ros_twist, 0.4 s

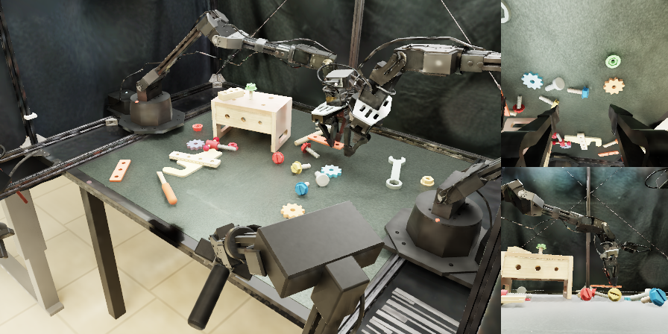R -3 -248 166, -5 36 -93, -98 -20 -3, 57. L 200 -92 50, 1 -21 -98, 100 -2 1, 25. Camera -792 -642 604, 65 57 -50, 65 -76 -1

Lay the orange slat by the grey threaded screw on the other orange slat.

right_twist: {linear: {x: 0.000, y: 0.000, z: 0.000}, angular: {x: 0.00, y: 0.00, z: 0.00}}
right_gripper: {position: 0.058}
left_twist: {linear: {x: -0.002, y: 0.000, z: 0.001}, angular: {x: 0.00, y: 0.01, z: 0.00}}
left_gripper: {position: 0.015}
